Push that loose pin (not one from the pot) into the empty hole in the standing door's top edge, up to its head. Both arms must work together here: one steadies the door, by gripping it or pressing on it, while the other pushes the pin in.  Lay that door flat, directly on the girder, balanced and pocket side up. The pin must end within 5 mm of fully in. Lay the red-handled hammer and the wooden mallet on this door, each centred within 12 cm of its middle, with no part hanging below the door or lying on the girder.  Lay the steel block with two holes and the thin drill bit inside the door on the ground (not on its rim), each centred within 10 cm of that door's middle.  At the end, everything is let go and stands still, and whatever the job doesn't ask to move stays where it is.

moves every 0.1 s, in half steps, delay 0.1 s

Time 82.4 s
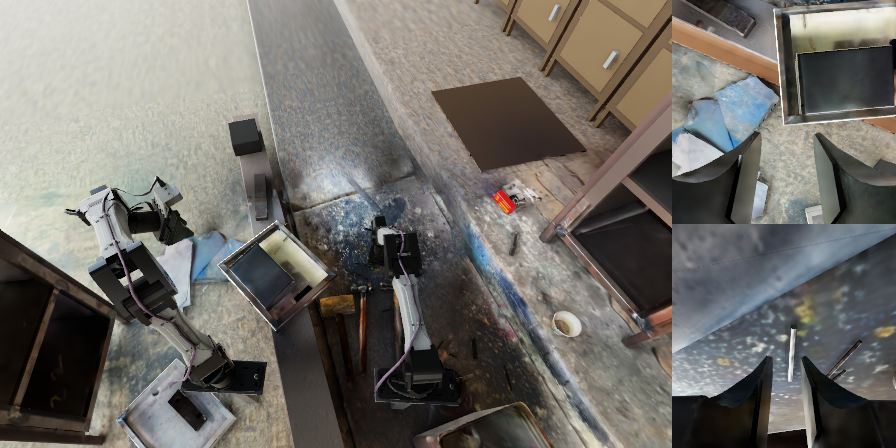C557 R542820415512599506475509404023 L401705382563558552564499423042

R495524492
R498524494
R497524492
R495524492
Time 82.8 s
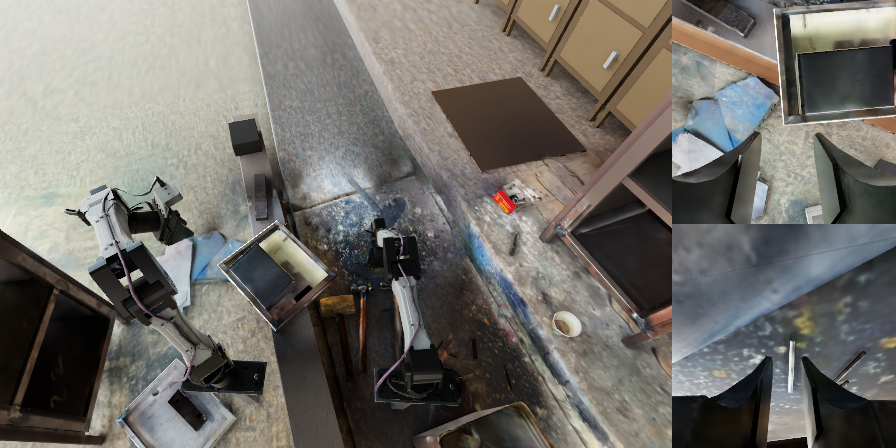C557 R542823415512599505474508404023 L401705382563558552564499423042

R497518492
R497516492
R496518494
R496514496
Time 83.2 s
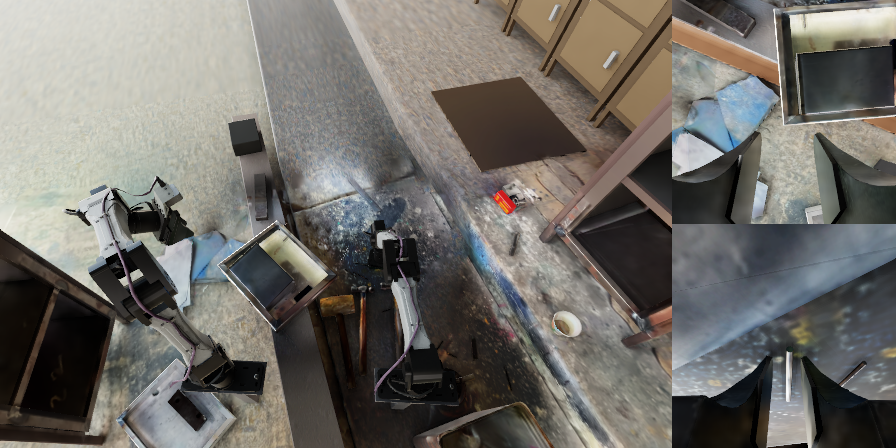C557 R542825414512599505474508404023 L401705382563558552564499423042

R496518494
R497524490
R497524490
R497524490
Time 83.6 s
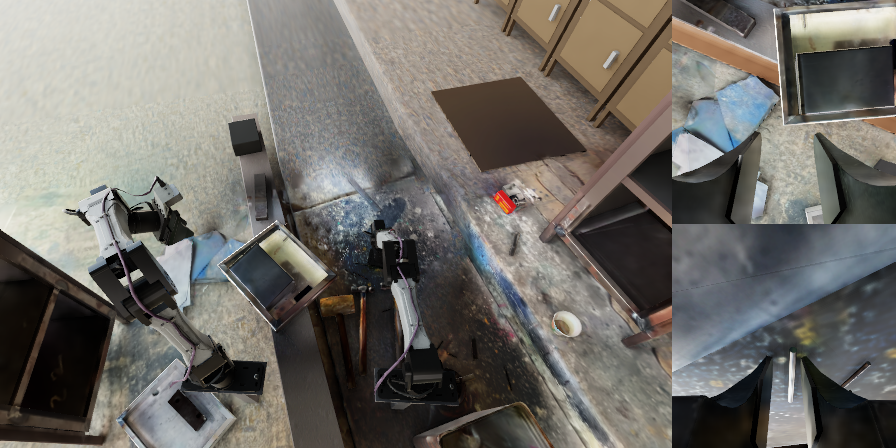C557 R542825415512599505474508404023 L401705382563558552564499423042

R497524490
R497524490
R497524490
R497524490
R497524490
R497524490
R497524490
R497524490
R497524490
R497520490500502500492
R497516490500502500492
